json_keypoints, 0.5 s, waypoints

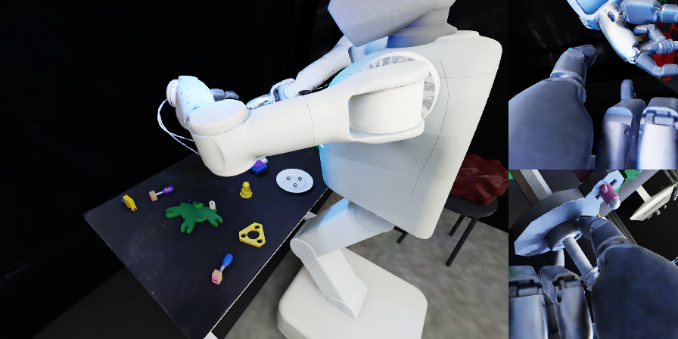R 507 9 158, 1 61 -79, -100 -2 -3, 31, tips -48 -75 201, -47 -118 202, -26 -75 100, -5 -78 93, 13 -85 83. L 514 69 287, -42 -87 -26, 74 -15 -66, 46, tips -48 69 198, -47 124 199, -25 77 99, -4 79 94, 15 84 84. Camera -80 660 622, 51 -60 -62, -77 -64 0
{"right": {"points": [506.5, -64.7, 253.2, 532.9, 9.2, 158.9, 482.0, 8.1, 157.5], "thumb": [-47.6, -74.7, 201.0], "index": [-46.8, -117.9, 202.0], "middle": [-25.6, -75.5, 100.2], "ring": [-4.6, -77.8, 93.4], "little": [13.5, -84.6, 83.3]}, "left": {"points": [563.5, 173.9, 318.8, 537.7, 64.4, 265.7, 489.4, 74.4, 309.0], "thumb": [-47.7, 69.1, 198.2], "index": [-46.6, 123.5, 198.9], "middle": [-24.6, 76.6, 99.3], "ring": [-4.4, 78.7, 94.3], "little": [14.9, 84.1, 84.1]}}

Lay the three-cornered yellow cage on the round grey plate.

{"right": {"points": [505.6, -63.1, 259.1, 538.7, 10.5, 164.6, 474.2, 9.1, 163.0], "thumb": [-49.9, -69.9, 202.2], "index": [-47.2, -119.1, 202.2], "middle": [-25.7, -75.5, 100.1], "little": [13.4, -84.7, 83.3]}, "left": {"points": [533.0, 186.9, 349.9, 543.7, 85.3, 264.3, 451.9, 82.2, 335.1], "thumb": [-55.5, 51.5, 198.6], "index": [-56.2, 146.9, 199.0]}}
